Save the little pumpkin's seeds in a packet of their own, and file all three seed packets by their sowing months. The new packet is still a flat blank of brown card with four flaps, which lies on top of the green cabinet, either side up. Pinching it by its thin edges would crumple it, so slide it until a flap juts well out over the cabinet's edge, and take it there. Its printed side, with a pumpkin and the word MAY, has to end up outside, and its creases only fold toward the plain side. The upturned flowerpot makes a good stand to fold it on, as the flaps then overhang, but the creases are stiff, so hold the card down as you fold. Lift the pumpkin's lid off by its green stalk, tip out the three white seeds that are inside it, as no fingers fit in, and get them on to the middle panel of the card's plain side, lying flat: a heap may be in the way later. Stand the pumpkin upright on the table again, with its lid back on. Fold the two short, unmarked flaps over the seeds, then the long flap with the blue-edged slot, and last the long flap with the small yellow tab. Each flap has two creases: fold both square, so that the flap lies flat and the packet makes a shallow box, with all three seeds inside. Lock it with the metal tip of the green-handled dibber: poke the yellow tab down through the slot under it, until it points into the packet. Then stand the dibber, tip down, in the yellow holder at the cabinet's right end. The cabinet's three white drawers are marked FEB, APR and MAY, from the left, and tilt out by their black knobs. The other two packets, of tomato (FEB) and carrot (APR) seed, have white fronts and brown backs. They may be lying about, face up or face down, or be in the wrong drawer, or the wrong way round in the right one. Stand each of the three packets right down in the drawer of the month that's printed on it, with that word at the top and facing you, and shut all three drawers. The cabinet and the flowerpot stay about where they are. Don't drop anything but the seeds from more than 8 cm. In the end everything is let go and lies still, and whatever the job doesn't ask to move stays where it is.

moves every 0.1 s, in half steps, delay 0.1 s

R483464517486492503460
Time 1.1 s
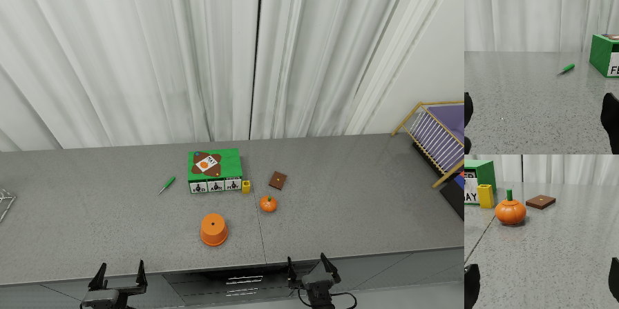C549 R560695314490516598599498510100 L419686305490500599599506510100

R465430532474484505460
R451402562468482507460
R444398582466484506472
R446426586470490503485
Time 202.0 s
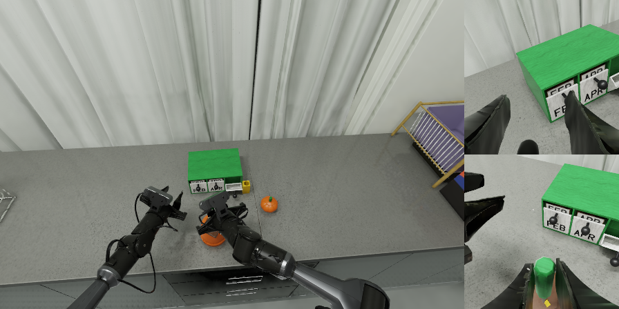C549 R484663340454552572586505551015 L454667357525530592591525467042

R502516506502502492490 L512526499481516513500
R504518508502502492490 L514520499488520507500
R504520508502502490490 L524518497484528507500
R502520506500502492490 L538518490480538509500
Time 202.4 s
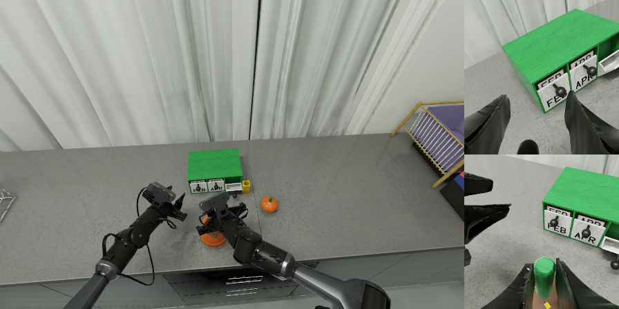C549 R484663340453550573585504552015 L456668357531538587586528457042

R500516506500502494490 L551522482474544509500
R500514504 L557532471472550509500
R502512502 L560538463472552507500
R502508502 L562542455474554503500
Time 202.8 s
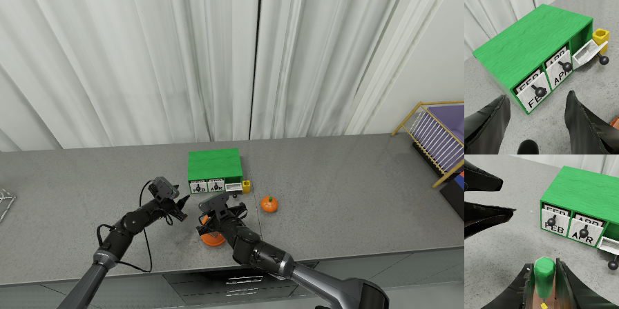C549 R484664341454551573586502552015 L461668356546547575573528438042

R502504502 L566542449472554497500
L567550443472554491500
L565554437471552487500
L552542446477540487500
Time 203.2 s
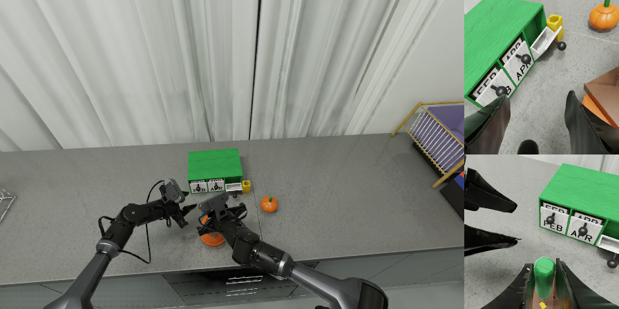C549 R484665341455551573586502551015 L469674351561556557555522419042

L549536444477536483500
L545532442477534479500
L545534438477534477500
L543526442479532479500
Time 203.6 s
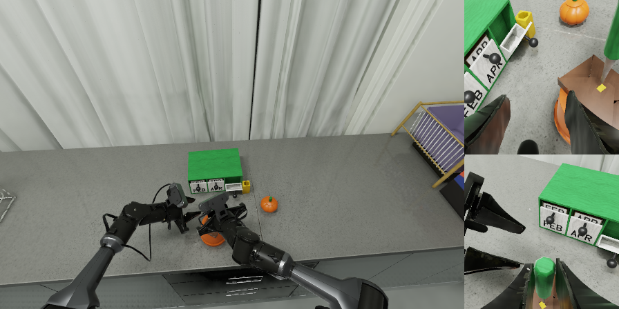C549 R484665341455551573586502551015 L472679347569556545544517412042

L541518444481530477500
L539510444481528477500
L537506444481526475500
L536504446481526475500
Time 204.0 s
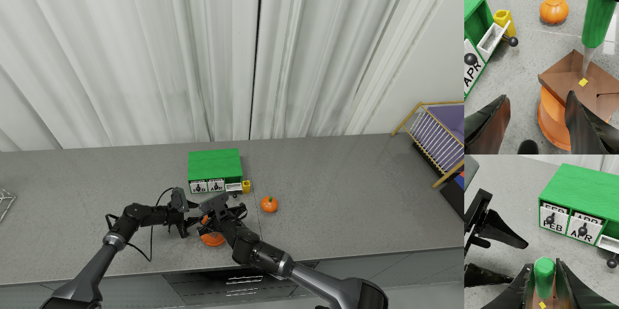C549 R484665341455551573586502551015 L474683344575555537536513408042

L536502446481526475500
L537502444481526473500
L534498445483524475500
L532494451483522477500
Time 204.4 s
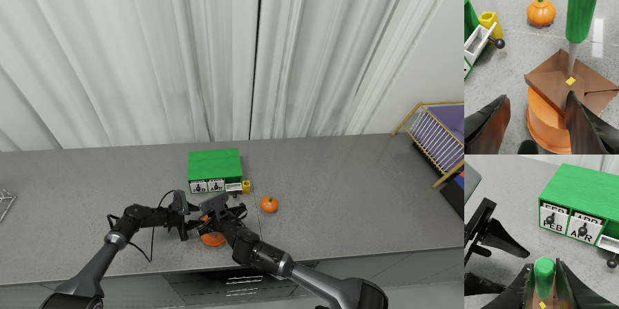C549 R484665341455551573586502551015 L476684342579553531531510405042

L530492455485518479500
L528490457485518479500
L528488457485516479500
L526490457483516479500
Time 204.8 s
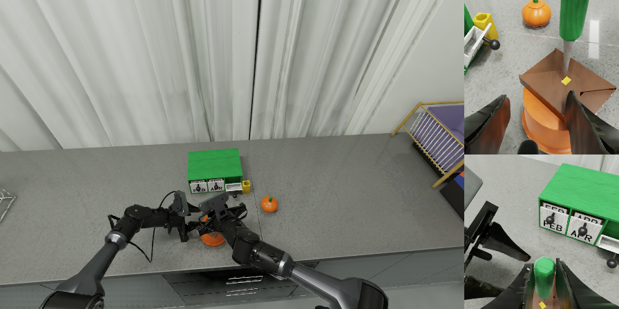C549 R484665341455551573586502551015 L476685341580552530530509405042

L526490457483516479500
L524490459487516483500
L520490465491514488500
L513492473492512492500
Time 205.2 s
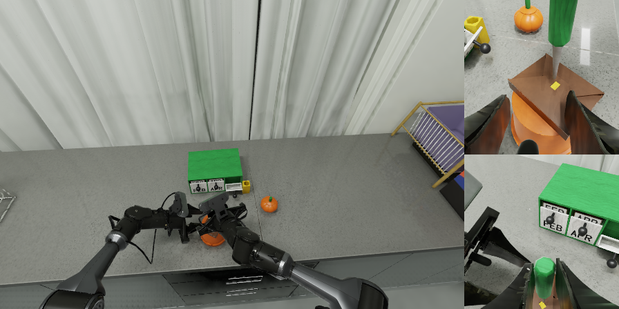C549 R484665341455551573586502551015 L478684339583549526528503404042

L509494480494510494500
L507496486496506496500
L504498494
hold
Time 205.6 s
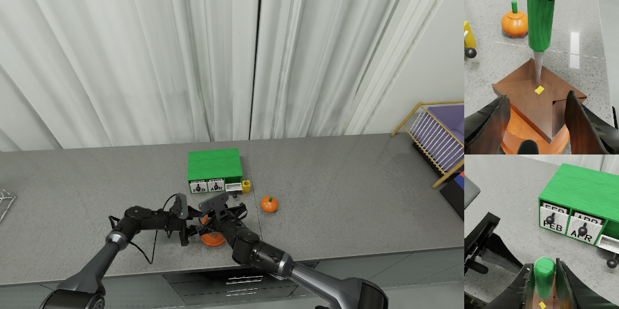C549 R484665341455551573586502551015 L479683336586547521524500403042

hold
hold
R498502498 L510512502500500500460
R498506496 L520524505500500500460
R498508498 L514534505502500502474
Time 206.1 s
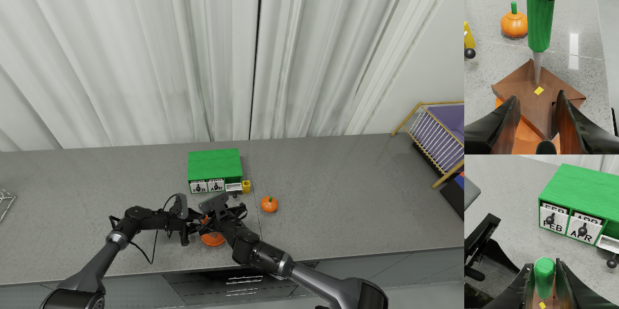C549 R484665341455551573586502551015 L480684336586546521524499403016

R500510498 L504538504502498502494
R500506500 L496538504
R498504500 L494538504
L492538502
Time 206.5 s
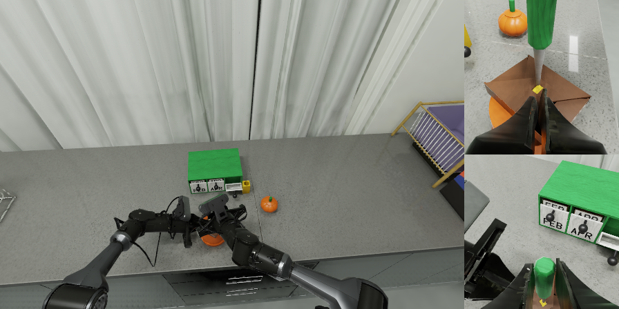C549 R484666340456552573586501551015 L481687336587544521524500403000

R498502500 L490538502498500506500
R498504500 L492538500496500508500
R498506500 L492538500496500510500
R496508500 L492538500496500510500
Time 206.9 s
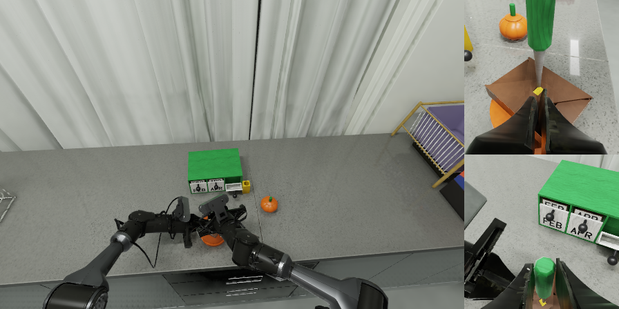C549 R485667340456552573586501551015 L482687337588542522523501403000

R496508500 L492536500496498510500
R498510500 L490536500496498510500
R498508500 L490538500496498510500
R498510500 L490538500496498510500
